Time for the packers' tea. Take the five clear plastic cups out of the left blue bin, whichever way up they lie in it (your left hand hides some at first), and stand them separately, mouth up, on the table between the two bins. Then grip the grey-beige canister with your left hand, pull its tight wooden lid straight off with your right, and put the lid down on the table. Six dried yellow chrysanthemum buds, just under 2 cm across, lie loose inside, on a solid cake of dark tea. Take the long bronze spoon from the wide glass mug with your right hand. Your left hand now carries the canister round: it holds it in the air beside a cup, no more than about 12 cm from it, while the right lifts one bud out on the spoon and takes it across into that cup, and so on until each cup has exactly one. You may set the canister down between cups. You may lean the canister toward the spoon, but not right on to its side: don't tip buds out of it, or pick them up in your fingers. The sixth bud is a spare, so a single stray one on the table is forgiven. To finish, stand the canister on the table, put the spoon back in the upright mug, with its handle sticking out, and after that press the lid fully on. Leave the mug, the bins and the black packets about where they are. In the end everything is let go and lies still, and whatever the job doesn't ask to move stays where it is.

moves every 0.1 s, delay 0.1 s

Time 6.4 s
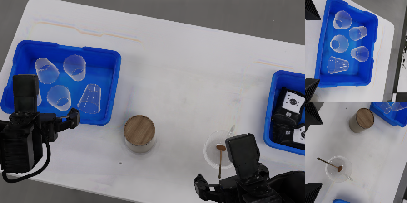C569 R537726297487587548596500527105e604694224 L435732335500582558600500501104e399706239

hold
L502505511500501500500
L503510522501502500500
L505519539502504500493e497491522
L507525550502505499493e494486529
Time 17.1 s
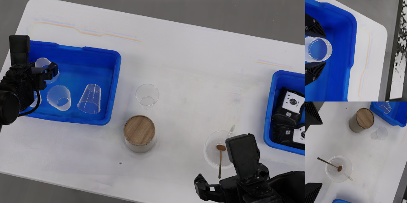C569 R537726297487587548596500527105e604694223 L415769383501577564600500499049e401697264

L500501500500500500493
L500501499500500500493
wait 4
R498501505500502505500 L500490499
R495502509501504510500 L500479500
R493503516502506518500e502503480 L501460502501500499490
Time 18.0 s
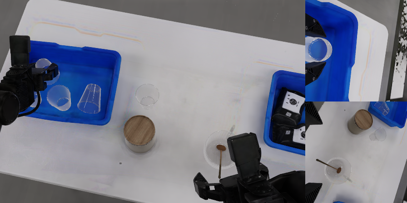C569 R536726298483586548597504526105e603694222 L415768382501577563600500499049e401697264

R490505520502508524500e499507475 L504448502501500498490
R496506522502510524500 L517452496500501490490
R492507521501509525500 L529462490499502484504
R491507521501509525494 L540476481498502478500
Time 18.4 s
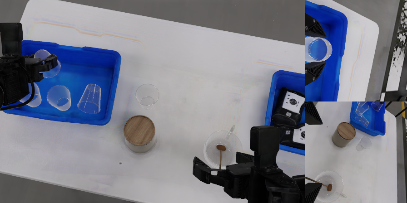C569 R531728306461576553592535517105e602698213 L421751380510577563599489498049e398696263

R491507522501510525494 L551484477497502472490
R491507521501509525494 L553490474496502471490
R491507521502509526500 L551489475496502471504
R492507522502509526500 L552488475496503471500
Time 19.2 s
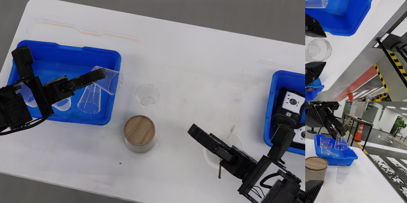C569 R522730324434533568546589503098e583712202 L465740361569548554559420495049e409709251

R490508522501508525495 L551490475495502470490
R488508522501507523494 L552490474495502470490
R488506523501507521500 L553491474495503471504
R485504524501505516500 L542494480496502478500e513506491
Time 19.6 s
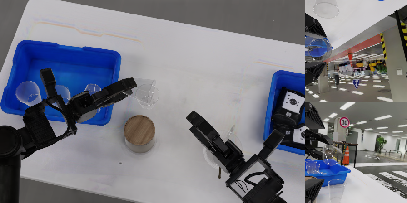C569 R518733333435509575514599500092e572716204 L488735351586515549519402497049e419715245

R484503525500504511500e493501522 L529497486497501484490e504502494
R482501527500502505500e501498525 L513500492498501493490
R479502525 L505502497499501499504
R483499521
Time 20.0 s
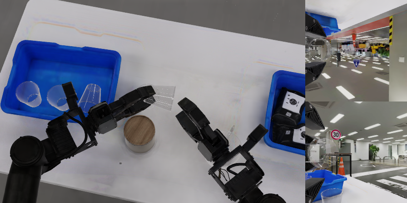C569 R511734342438501579501600500091e568717211 L498734346588500547500400500049e423717242

R487497516 L499499502500500500490
R494499509500500500471e505497510 L499499502e490497502
R498500503500500500471e508497505 L499499501501500500504e490497502
R499501500500499500476
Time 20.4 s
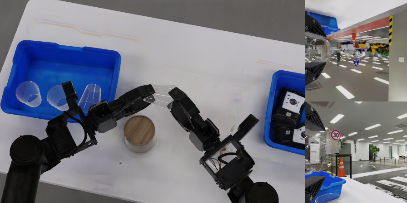C569 R507733347438500578500600500079e566716217 L498733347588500547500400500049e422716243

R499500500500500500491 L501499500500500500490
R499500500500500500494
R499500500500500500494 L501499500500500499504
R499500500500500500494
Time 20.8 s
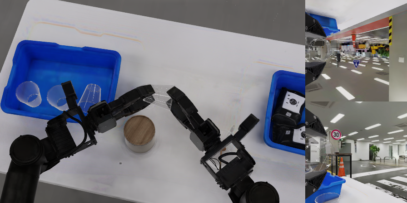C569 R507733347438500578501600500069e567716218 L498734347588500548500400500049e421716243

R499500500500500500504 L500499499500500500490
hold
L500499500500500500504
hold
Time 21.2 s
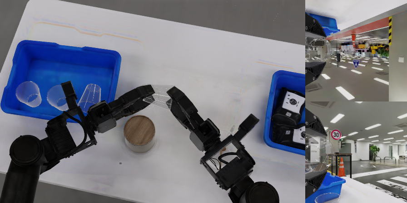C569 R507733347438500578500600500069e567716218 L498734347588500548500400500049e421716243

L501500500500500500490
L501500500500500500524
L500500500500500500525
L500500500500500500520
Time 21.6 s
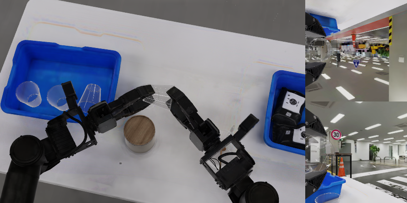C569 R507734347438500578501600500069e567716218 L498734347588500547500400500058e421716243

L498500501500500500508
hold
L499501502
L499501501
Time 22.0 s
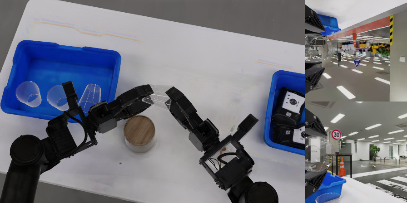C569 R506734347438500578501600500069e567716218 L499733347588500547500400500072e421716243

hold
L488501500
L478501500
R512500497 L464504501500498504500
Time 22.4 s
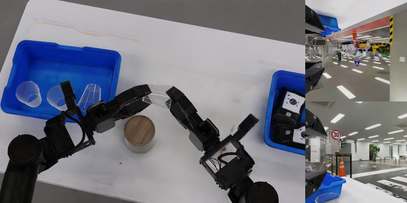C569 R507733347438500578501600500069e568716218 L496733347588500547500400500072e419715242

R524501494e524494496 L457506500499497508500
R534506496498499489500e535490496 L458509503499494517500
R533511498497497478500 L463511506499492524500
R531506502497497472500 L467509505499492526500
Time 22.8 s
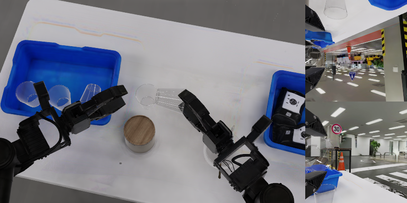C569 R516736346437509578511599498069e576713217 L479737347583517553518402503072e411713238

R530509503496497468500 L467509506499492527500e484494488
R528507504497496468500 L468509506499492527506
R527508504496496468500 L468510506499492528506
R527509504496496468500 L469510506498492527506
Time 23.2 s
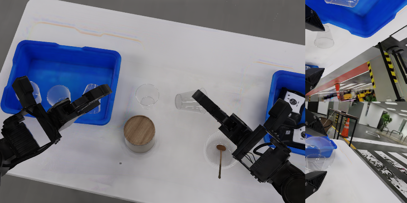C569 R529742348445540574553584494069e587707221 L465742350563550560554417512074e406711233

R526508504496496468500 L469509506499492527500
R527509505496496468500 L470510506499492527500
R526508505496496468500 L471509507499493527500
R527509505496496468500 L471509507498493527500
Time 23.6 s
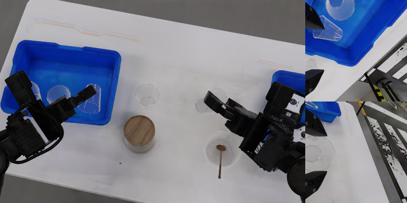C569 R541747349467565569586550494069e593701228 L450748352529572563580446525078e405711235

R526509505496496468500 L470509507498492527500
R524514504496496471500e493493523 L471509507499492527506
R519517504496496474500e489497520 L471510507499493527506
R509525502497498486500 L478509505498494520505
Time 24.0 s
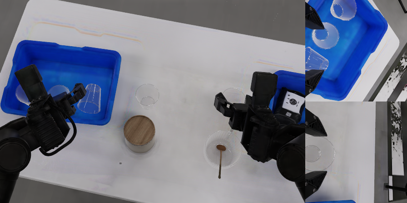C569 R553752351496576565600508497069e592697237 L435752354490578561591482537080e407711240

R500528501499499496500 L484507504498496515500
R500521498 L493504503499498508500
R498509497 L501503500
L501501500
